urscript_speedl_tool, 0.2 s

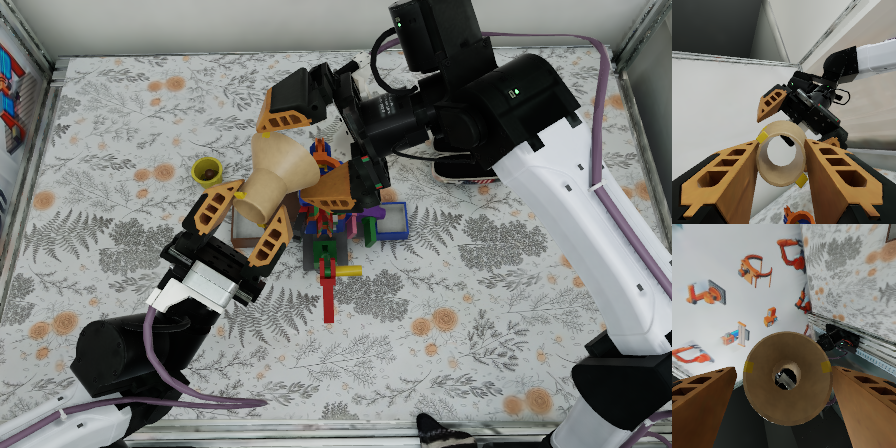R -51 461 283, -92 35 -16, 38 88 -28, 92. L -82 464 237, 54 -52 66, 84 29 -45, 40. Camera 845, -1 91 42, 100 1 0

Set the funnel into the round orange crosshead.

speedl(in_tool([0.001, 0.002, 0.022, 0.00, 0.00, 0.00]), a=5) # right
rq_move(0) # right
speedl(in_tool([0.000, 0.000, 0.000, 0.00, 0.00, 0.00]), a=5) # left
rq_move(179) # left
